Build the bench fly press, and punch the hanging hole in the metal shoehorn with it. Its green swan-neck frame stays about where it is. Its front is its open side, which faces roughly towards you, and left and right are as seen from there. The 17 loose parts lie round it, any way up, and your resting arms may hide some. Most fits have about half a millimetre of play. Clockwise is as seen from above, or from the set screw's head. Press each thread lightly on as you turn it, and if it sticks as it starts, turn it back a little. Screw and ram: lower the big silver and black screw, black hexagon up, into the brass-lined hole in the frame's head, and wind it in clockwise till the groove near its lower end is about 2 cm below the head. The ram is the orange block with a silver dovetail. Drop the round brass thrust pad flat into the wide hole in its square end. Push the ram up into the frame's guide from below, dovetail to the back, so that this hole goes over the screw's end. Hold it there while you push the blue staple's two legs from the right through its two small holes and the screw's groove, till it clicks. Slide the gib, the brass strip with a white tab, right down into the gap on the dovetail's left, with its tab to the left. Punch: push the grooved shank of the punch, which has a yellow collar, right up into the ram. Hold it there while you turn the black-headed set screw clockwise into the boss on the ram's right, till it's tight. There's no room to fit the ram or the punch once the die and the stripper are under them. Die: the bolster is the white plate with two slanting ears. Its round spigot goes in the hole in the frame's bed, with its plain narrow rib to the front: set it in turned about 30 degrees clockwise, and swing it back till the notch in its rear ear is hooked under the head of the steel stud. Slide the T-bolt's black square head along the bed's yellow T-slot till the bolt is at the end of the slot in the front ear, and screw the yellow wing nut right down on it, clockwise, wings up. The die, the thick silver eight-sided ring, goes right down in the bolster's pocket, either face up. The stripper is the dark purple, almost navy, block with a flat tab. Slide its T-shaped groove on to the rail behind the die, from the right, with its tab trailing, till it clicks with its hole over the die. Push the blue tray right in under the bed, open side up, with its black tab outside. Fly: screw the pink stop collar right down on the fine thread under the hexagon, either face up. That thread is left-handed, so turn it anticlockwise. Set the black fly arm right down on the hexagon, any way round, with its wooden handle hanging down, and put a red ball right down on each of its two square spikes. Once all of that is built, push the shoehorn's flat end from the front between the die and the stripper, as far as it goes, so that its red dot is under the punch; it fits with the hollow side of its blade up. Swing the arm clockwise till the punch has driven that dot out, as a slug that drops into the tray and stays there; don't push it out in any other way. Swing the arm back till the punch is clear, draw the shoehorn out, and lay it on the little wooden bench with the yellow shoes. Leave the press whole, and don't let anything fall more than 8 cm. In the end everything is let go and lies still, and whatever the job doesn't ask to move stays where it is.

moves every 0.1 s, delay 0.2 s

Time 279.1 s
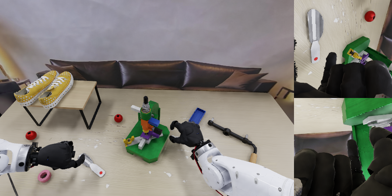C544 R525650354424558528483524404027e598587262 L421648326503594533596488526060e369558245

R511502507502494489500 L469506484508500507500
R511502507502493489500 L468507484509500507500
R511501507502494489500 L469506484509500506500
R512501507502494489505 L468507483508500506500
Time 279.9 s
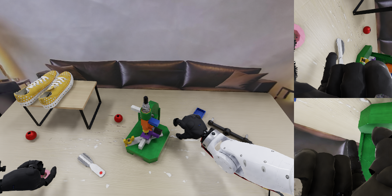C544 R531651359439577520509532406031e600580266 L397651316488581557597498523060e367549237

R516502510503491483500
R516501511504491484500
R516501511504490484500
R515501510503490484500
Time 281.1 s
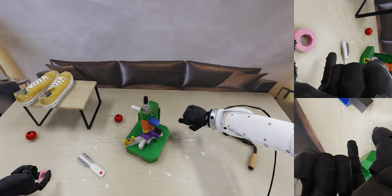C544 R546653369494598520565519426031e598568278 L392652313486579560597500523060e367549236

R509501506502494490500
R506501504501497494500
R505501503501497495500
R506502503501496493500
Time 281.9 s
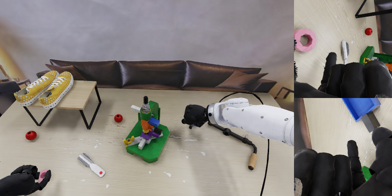C544 R552654374517595527580502440031e594564283 L392652313486578560597500523060e367549236

R502500500
hold
R502501500
R502501500
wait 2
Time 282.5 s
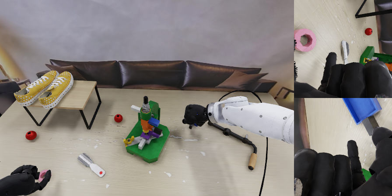C544 R553654375519594528581501441031e594564284 L392652313486578560597500523060e367549236

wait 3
R501511501 L499510503
R501520502 L499517506
R502523501499500499500 L500519506
R502514500 L499511502
R502510501500500499496 L499509501500499499495
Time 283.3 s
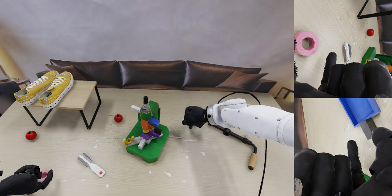C544 R553657375519594528581501442031e592566285 L392656315485578560597500523060e367552238

R502511501 L499510501500499499495
R501512500 L500511501
R501510500 L500508501
R501508500 L500506501
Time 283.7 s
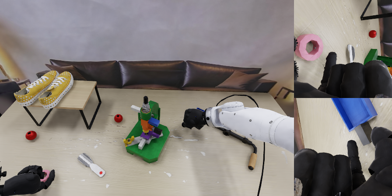C544 R554662376520594528581500442030e588569286 L392660316485578561597499524058e368556240

R501508500 L499507501
R502509500 L499507501
R501509500 L500507501
R501505500 L500504500
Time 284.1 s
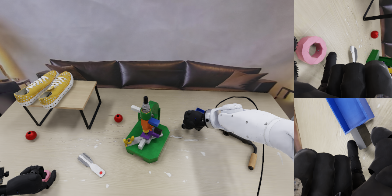C544 R554666376520594528581500442030e585572287 L391663317485578560597499524058e368559241

R501502500 L500502499
R501501500499500500472 L500502499499500500460
R500501499499500500472 L500501499499500500460
R500501499500500500492 L500500499500500500460
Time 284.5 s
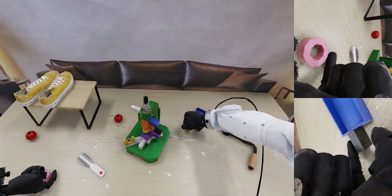C544 R554667377520594528581500442030e584573287 L391664318486578561597499524058e369560242

R500501499500500500492 L500500499500500500460
R500501499500500500492 L500500499500500500460
hold
hold
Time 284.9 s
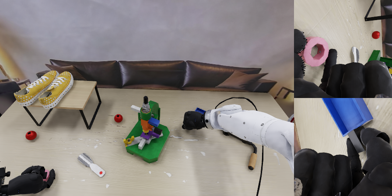C544 R554667377520594528581500442012e584573287 L391664318485578560597500524043e369560242

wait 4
R499487497 L500487500
R498473494 L501473500
R490474485500499501492 L507467505501502500490
R482484476 L516469509501503500490
R478491469500498501492 L520470510501504500490
R479492469 L523471512501505499490
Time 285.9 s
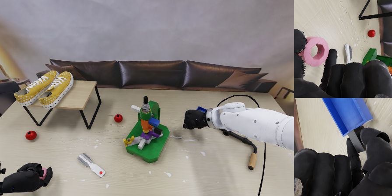C544 R554661373521594527581498442012e591567284 L392657317486579559597500523043e367554239

R480494468500498501492 L525473513501505499490
R480494468 L528473514502506500490
R488496481 L517482509502504500490
R487496481500498501492 L517482510501503499490
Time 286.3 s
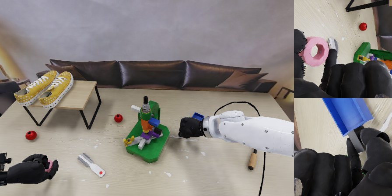C544 R546659359521594527582499443012e600564278 L402646320490579560599500516043e367549237

R486495475 L522479510500504500490
R481495468500498501492 L528473514502506499490
R487497480 L517482509502504499490
R488498480 L517483509501503500490
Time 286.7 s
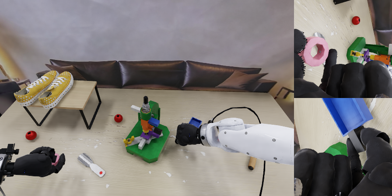C544 R540657349520594528583499444012e604563274 L411639324494579560599500510043e367548237

R486496475500499500492 L523480510500505500490
R480496467 L529473514502506499490
R487497480 L519483510502504499490
R488497479500498501492 L520483509501504500490
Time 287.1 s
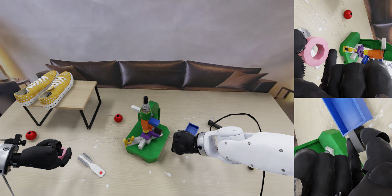C544 R536656341519594528584499445012e606562271 L417633326497580560600500505043e367548237

R487496475 L524481510500505500490
R481497467 L531474514502506499490
R487498479 L519483509502504499490
R488497479499498500492 L520483509502504499490
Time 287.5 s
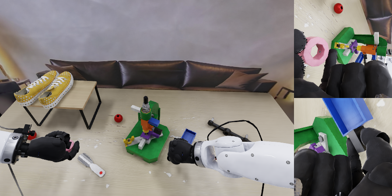C544 R530655330519594529585499447012e608562268 L427625330501579561600500499043e367549240

R486496475 L525481510501505500490
R480496467 L532474513501507499490
R488498479 L519483509501504499490
R488498480500498501492 L519483510502504499490
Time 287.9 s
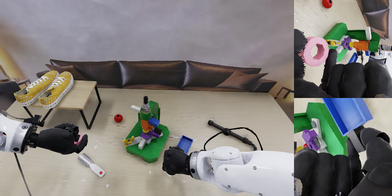C544 R525654322519594528585499448012e609562266 L434620332504579561600500493043e367551243

R485497477 L525481511501505500490
R478497468499498501492 L531476514501506499490
R474497472 L531476513501506499490
R471498477499498501492 L530476514502506500490
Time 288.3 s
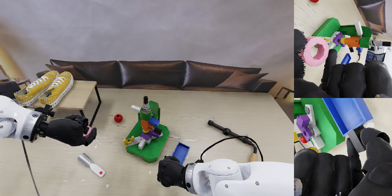C544 R519653311518594529586499449012e609564266 L445613336509579560599500486043e369555249

R470498480500497501492 L530476514502506500490e512516524
R469499486500497501492 L531477514501506499490e514516525
R467500491500497500492 L531478513500506498490
R466500495 L531478514501506499490
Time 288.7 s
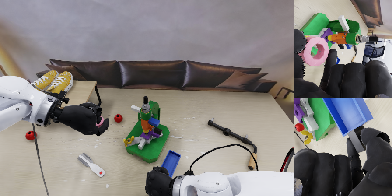C544 R508652302517594529587499451012e604569269 L457605341514579560597501477043e373560258

R467500499500498501492 L531477514502506499490
R468501501e478517512 L531478513501506499490
R469501504500498500492 L531480513500506500490
R468502503 L532480514501507500490
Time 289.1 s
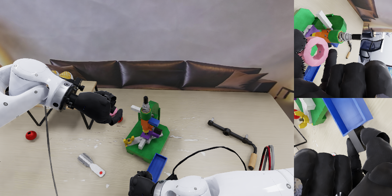C544 R495653299516594529589499454012e596575276 L469597345520579558595500469043e380563269

R468501504500498500492 L532480513501507499490
R469502503500498500492 L532481513500506499490
R472503504 L532482513500506500490
R476506504 L531482513501506500490
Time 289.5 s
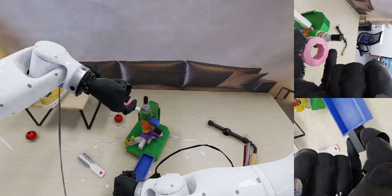C544 R482654300516594529590499456012e586581281 L482590350525579556592499460043e389563281

R480506504 L528483512501505499490
R487504503 L520488508500504499490
R490509503 L515495506500503500490
R491513504500502501492 L514500506501503500490
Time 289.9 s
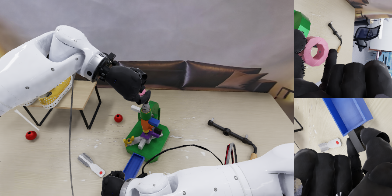C544 R474656301515594530590499457012e578584283 L493584354530579554588499453043e398561290

R493510503 L511501504
R495510501500501500492 L505500502e502491504
R496509502 L501499501e499490502
R496509502500501500492 L498499502
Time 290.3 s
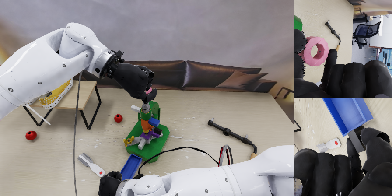C544 R471660302515594529590499455012e574587283 L498584356532578553586499450043e403560293

R497508502 L499499502
R497505501 L499498502
R499505501 L500498501
R499505502
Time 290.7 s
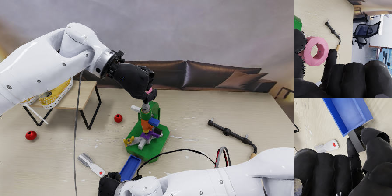C544 R470663302516594529589499454012e572588283 L498584356532578554586499450043e402558293

R500507502
R499504502
R499502501 Le499494501
Le499494501
